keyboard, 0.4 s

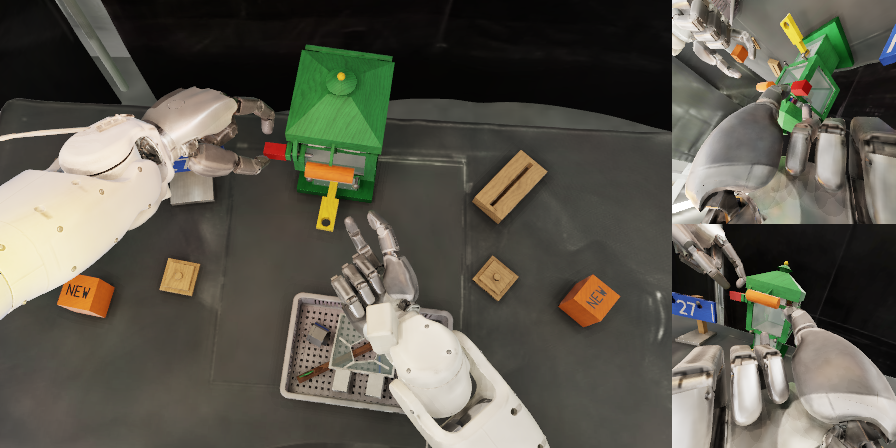R 33 781 249, -38 -35 86, 51 -85 -12, 43, tips -52 -68 200, -49 -121 200, -25 -77 96, -5 -80 91, 13 -87 82. L -98 750 350, 59 81 2, 6 -7 100, 33, tips -47 74 196, -45 116 196, -25 77 98, -4 79 93, 14 85 83. Camera 950, 0 95 30, 100 0 0

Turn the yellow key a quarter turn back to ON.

R> a9 f3 s12 k7 q1 j11 z2 L> z3
